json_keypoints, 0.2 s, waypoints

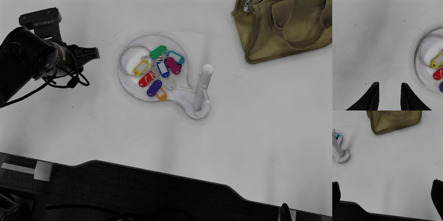R 104 -268 231, 84 18 -52, 16 -98 -8, 99. L 308 230 173, 33 1 -94, 37 -92 12, 23. Camera 26 -25 938, 28 6 -96, 20 -98 0
{"right": {"points": [3.3, -289.2, 292.9, 94.3, -209.0, 236.0, 113.4, -326.3, 226.1]}, "left": {"points": [268.5, 229.0, 286.4, 316.4, 210.4, 175.8, 300.3, 249.9, 170.6]}}

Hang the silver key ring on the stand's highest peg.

{"left": {"points": [303.7, 203.8, 262.4, 342.3, 188.8, 147.9, 322.3, 225.6, 144.0]}}
